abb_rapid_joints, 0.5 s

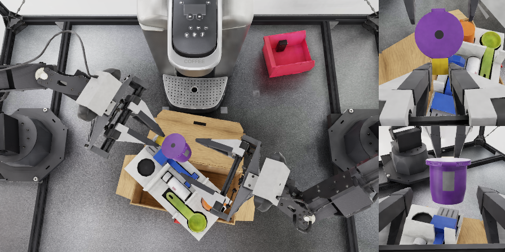R joints 32 2 32 74 -59 -54, -77 5 275, 41 91 -9, 91 -42 1, 64. L joints 12 -24 39 -61 38 74, -38 76 281, -38 -78 -49, -90 43 1, 16. Camera -165 1 815, 27 2 -96, 1 -100 -2
T_ROB_R: MoveAbsJ [31.5,1.6,32.3,74.1,-59.5,-54.1], vmax, fine, tool0;
T_ROB_R: g_MoveTo 63.5;
T_ROB_L: MoveAbsJ [11.6,-24.0,39.0,-60.7,37.9,74.1], vmax, fine, tool0;
T_ROB_L: g_MoveTo 15.7;

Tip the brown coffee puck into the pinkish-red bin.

T_ROB_R: MoveAbsJ [26.9,4.4,28.8,71.6,-55.9,-53.6], vmax, fine, tool0;
T_ROB_R: g_MoveTo 64.3;
T_ROB_L: g_MoveTo 0.6;
